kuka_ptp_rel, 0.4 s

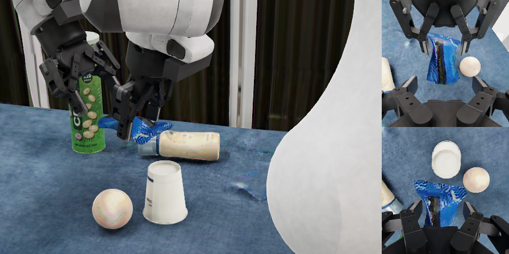R joints 30 13 8 -129 12 153 93, 454 123 148, 8 22 -97, -94 35 0, 64. L joints -16 12 24 -125 -40 110 96, 481 195 171, -21 -57 -80, -94 34 0, 85. Camera -420 -162 550, 89 20 -41, 22 -98 0

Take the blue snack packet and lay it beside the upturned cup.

R: GRIP(23.7)
L: PTP_REL {A1 -0.63, A2 1.15, A3 -1.17, A4 -1.41, A5 -1.86, A6 2.57, A7 0.83}
L: GRIP(84.7)
